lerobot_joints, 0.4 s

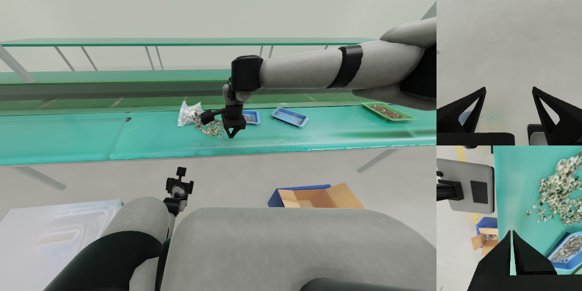R joints -88 28 -73 -114 16 67 -69, 424 13 44, 0 0 -100, 99 14 0, 4. L joints 44 23 8 -132 -1 34 -2, 402 268 -289, 76 10 -64, -4 -98 -21, 89. Torso joints 360. Base. Camera 65 61 358, 69 0 -72, 1 -100 0
{"right_j1.pos": -87.6, "right_j2.pos": 28.4, "right_j3.pos": -73.5, "right_j4.pos": -113.5, "right_j5.pos": 16.2, "right_j6.pos": 66.7, "right_j7.pos": -69.1, "right_grip.pos": 4, "left_j1.pos": 44.1, "left_j2.pos": 23.4, "left_j3.pos": 7.5, "left_j4.pos": -132.3, "left_j5.pos": -1.1, "left_j6.pos": 34.1, "left_j7.pos": -1.6, "left_grip.pos": 99, "t1.pos": 360.0, "forward.pos": 0.0, "left.pos": 0.0, "turn_left.pos": 0.0}

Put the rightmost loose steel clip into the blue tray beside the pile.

{"right_j1.pos": -87.7, "right_j2.pos": 28.6, "right_j3.pos": -73.3, "right_j4.pos": -113.7, "right_j5.pos": 16.3, "right_j6.pos": 66.3, "right_j7.pos": -69.1, "right_grip.pos": 0, "left_j1.pos": 44.1, "left_j2.pos": 23.4, "left_j3.pos": 7.5, "left_j4.pos": -132.3, "left_j5.pos": -1.1, "left_j6.pos": 34.1, "left_j7.pos": -1.6, "left_grip.pos": 99, "t1.pos": 360.0, "forward.pos": -0.2, "left.pos": 0.0, "turn_left.pos": 0.0}
